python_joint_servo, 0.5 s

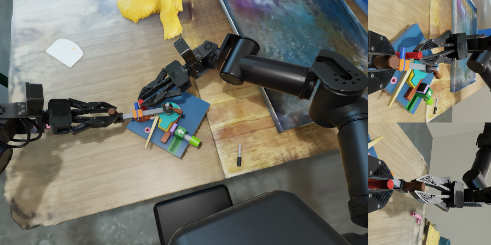R joints -77 -28 97 -69 -66 -13 60, 457 95 129, -27 92 -27, 96 28 0, 16. L joints 101 104 90 -99 57 0 -60, 434 194 139, 4 -86 -51, -100 -5 0, 22. Camera 170 38 709, 31 -8 -95, -25 -97 0
right.servo_j([-1.352, -0.486, 1.687, -1.203, -1.155, -0.226, 1.043])
right.gripper.move(0.016)
left.servo_j([1.759, 1.813, 1.577, -1.737, 0.996, 0.006, -1.040])
left.gripper.move(0.022)

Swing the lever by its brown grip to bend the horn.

right.servo_j([-1.342, -0.477, 1.689, -1.184, -1.151, -0.237, 1.048])
right.gripper.move(0.000)
left.gripper.move(0.000)
